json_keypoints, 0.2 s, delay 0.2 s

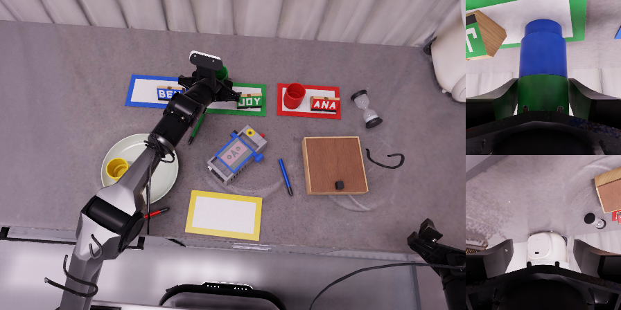R 223 -429 192, 67 -38 -64, 49 87 0, 84. L 626 35 78, 77 -24 -59, 28 96 -2, 56. Camera 152 -26 762, 35 1 -94, 5 -100 1
{"right": {"points": [142.5, -383.5, 268.7, 197.0, -474.7, 192.4, 248.5, -384.0, 191.9]}, "left": {"points": [533.1, 63.2, 148.9, 636.6, 71.2, 77.6, 615.4, -1.6, 79.1]}}

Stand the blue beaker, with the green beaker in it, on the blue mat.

{"right": {"points": [142.5, -383.5, 268.7, 196.6, -475.3, 192.4, 248.7, -383.6, 192.0]}, "left": {"points": [533.1, 64.1, 143.3, 638.2, 81.0, 70.6, 612.1, -9.0, 72.5]}}
